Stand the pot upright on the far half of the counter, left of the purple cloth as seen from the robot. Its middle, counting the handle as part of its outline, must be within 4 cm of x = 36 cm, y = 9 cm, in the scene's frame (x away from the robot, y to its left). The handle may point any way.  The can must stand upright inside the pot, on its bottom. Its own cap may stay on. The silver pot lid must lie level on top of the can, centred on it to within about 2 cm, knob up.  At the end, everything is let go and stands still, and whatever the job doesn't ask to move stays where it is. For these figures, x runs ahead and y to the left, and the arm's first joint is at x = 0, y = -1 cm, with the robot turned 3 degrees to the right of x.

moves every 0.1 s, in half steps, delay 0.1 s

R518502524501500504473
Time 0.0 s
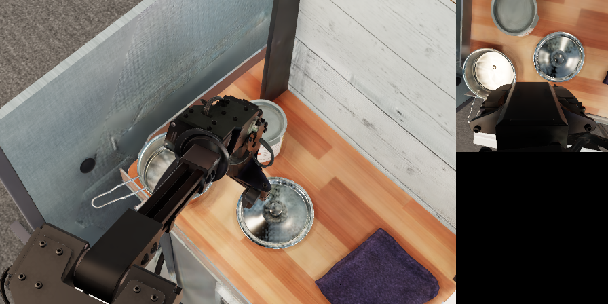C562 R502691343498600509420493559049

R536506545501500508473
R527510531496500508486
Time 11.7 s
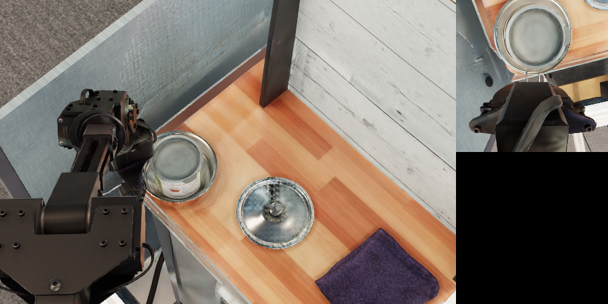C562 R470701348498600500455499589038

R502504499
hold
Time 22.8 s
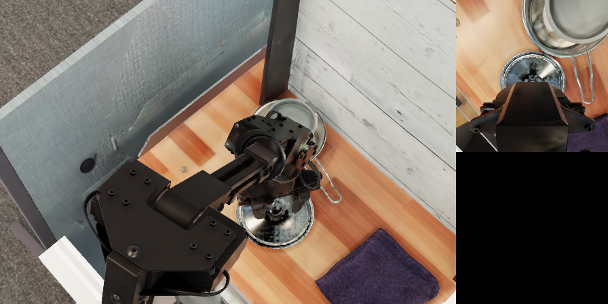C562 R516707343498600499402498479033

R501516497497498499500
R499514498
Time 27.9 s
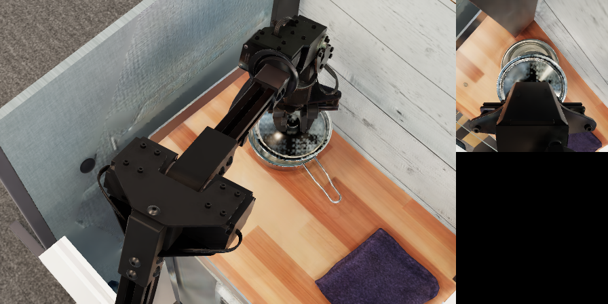C562 R521693364500600501400500501016

R497516516499504503490
R496516514
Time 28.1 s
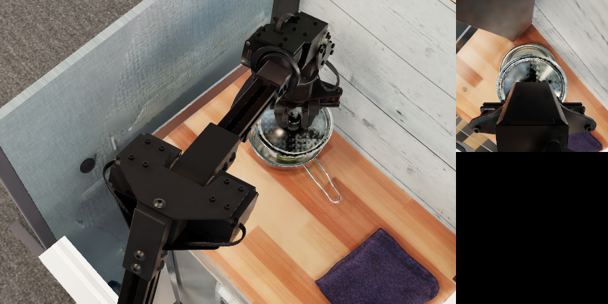C562 R521693366500600501400500503016

R495518512499504503490
R495516512
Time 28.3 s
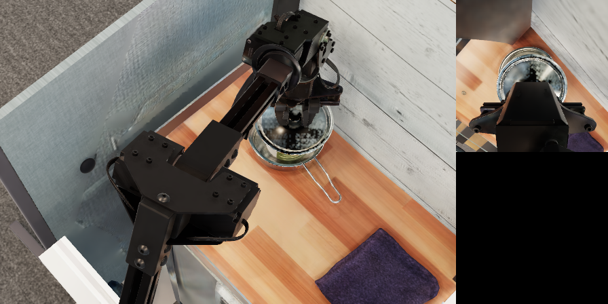C562 R522694367500600501400500504016

R494510508
R493508504
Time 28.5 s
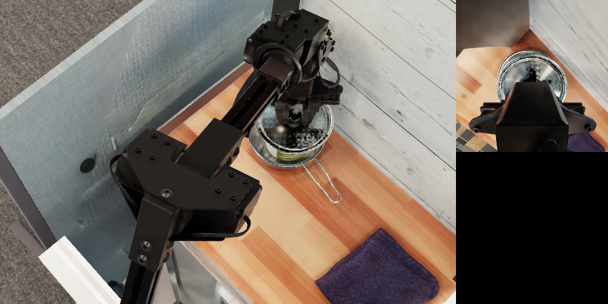C562 R522695368500600501400500504016

R494508502
R495506504
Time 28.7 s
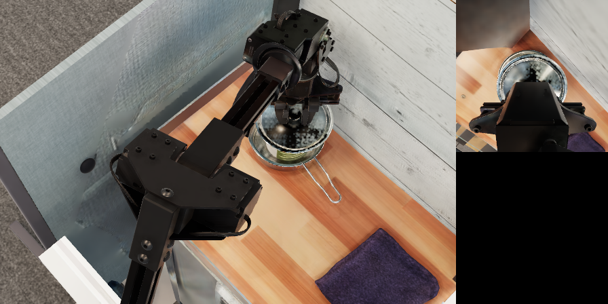C562 R522695368500600501400500504016

R495506504
R496504501
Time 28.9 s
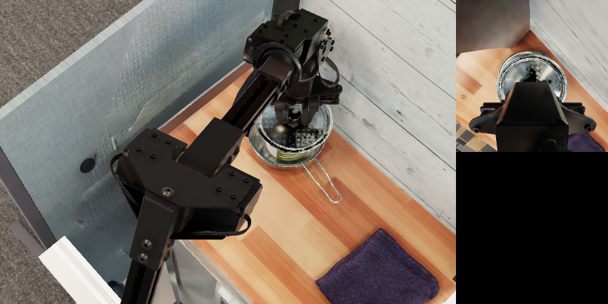C562 R521695368500600501400500504016

hold
hold
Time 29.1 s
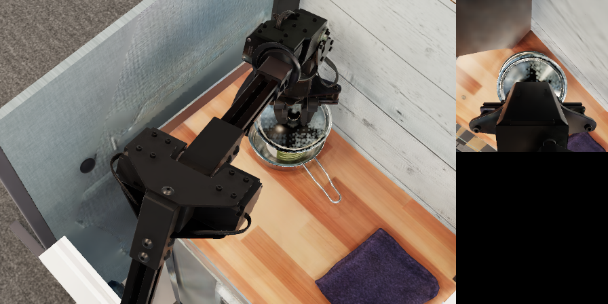C562 R521696368500600501400500504016

hold
R501496502502500499525
R501488502502500499525
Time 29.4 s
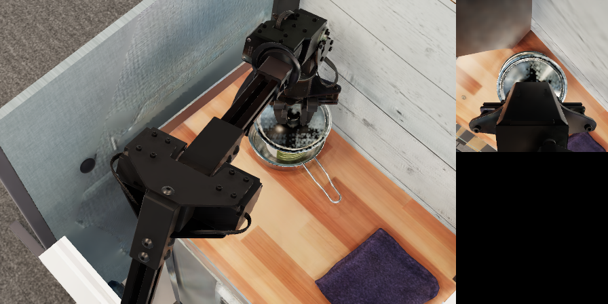C562 R521696368500600500400500504019

R497466499502500499517
R494450496
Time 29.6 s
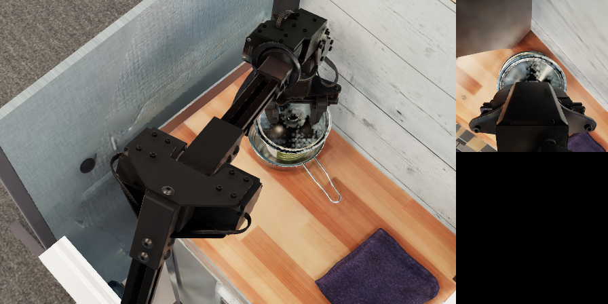C562 R521695368500600500400500504038

R482438485
R472428473
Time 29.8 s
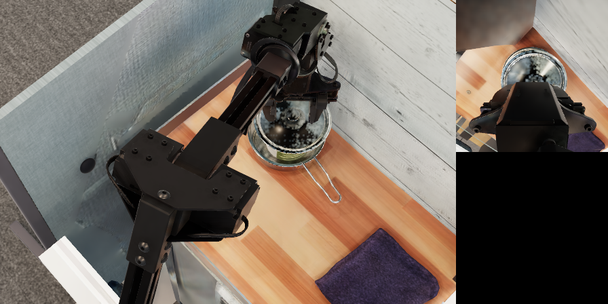C562 R520691367499600499400499505039

R468436472
R471452474
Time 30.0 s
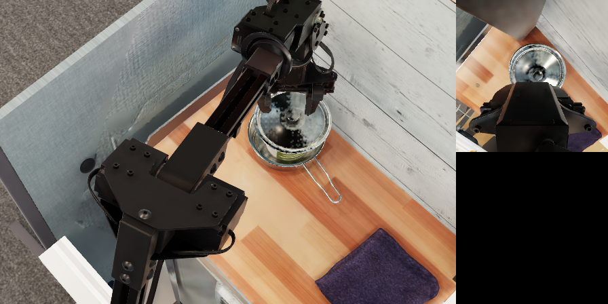C562 R518684365500600501400500505039

R482474485
R493490492
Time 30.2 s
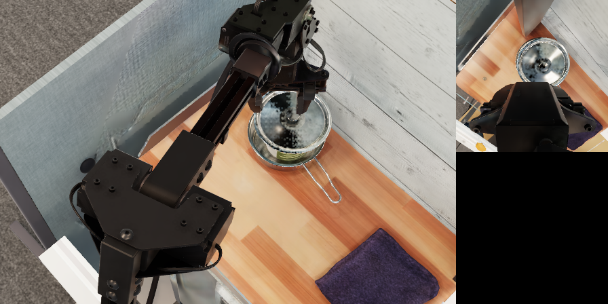C562 R515680363500600502400500505039

R496498495
R499498496
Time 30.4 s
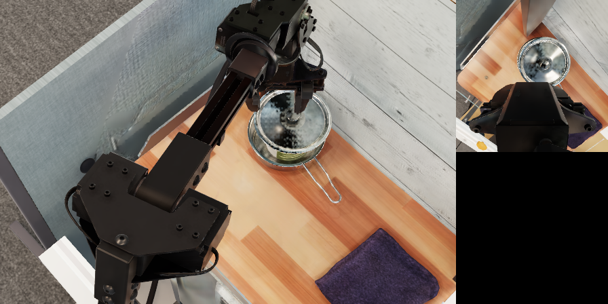C562 R515680363500600502400500505039

R499498496
R499498496
hold
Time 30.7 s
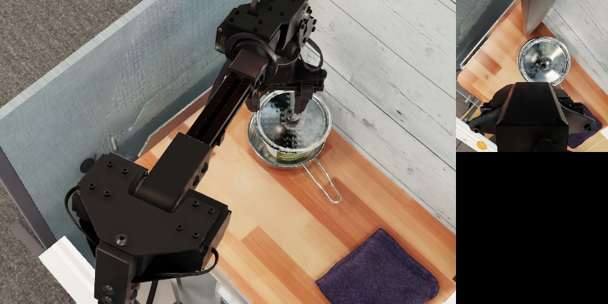C562 R515680363500600502400500505039

hold
hold
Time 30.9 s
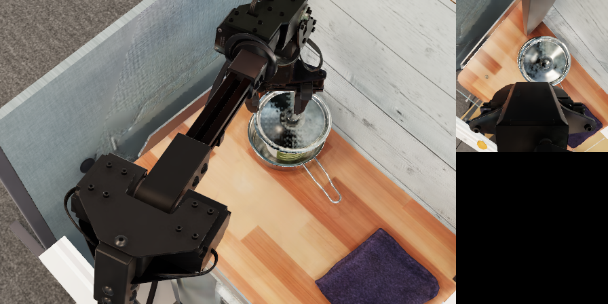C562 R515679362500600502400500505039

hold
hold
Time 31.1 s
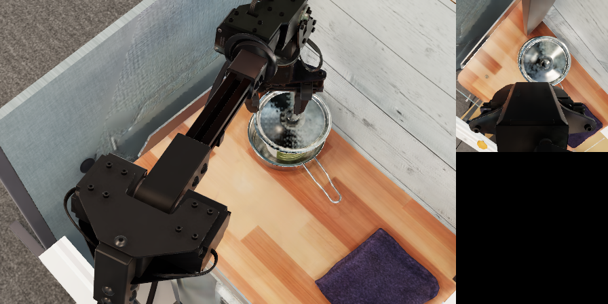C562 R515679362500600502400500505039

hold
hold
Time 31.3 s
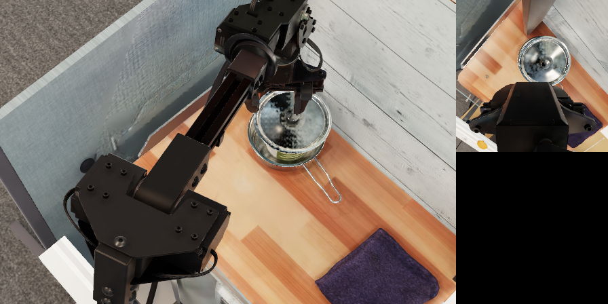C562 R515679362500600502400500505039

hold
hold
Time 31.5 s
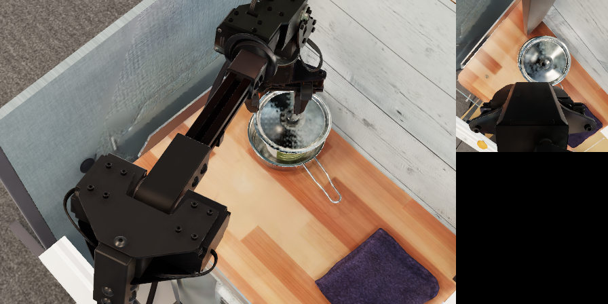C562 R515679362500600502400500505039

hold
hold
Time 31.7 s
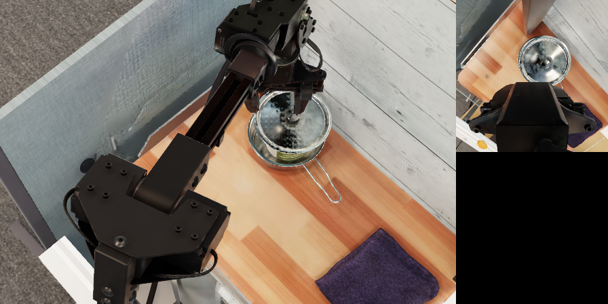C562 R515679362500600502400500505039

hold
hold
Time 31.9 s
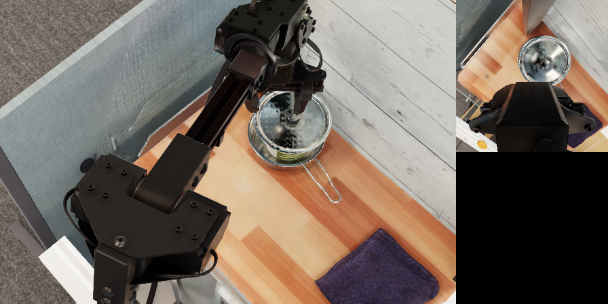C562 R515679362500600502400500505039

done
